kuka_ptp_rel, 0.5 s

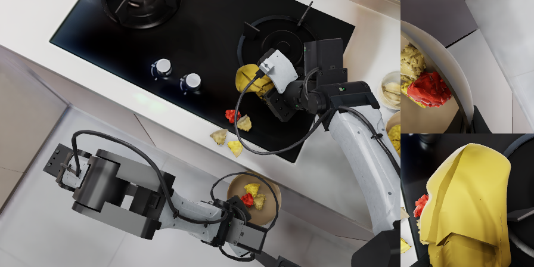R joints 33 109 87 -42 -19 -35, 353 -13 126, 17 50 -85, 95 -30 1, 35. L joints -84 122 63 -20 -15 39, 88 -67 -67, 29 -15 -95, -81 49 -32, 5. Camera 44 10 813, 22 11 -97, 44 -90 0

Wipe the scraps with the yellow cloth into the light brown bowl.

R: PTP_REL {A1 0.00, A2 -0.20, A3 -0.45, A4 0.53, A5 0.06, A6 0.16}
R: GRIP(30.7)
L: GRIP(1.2)
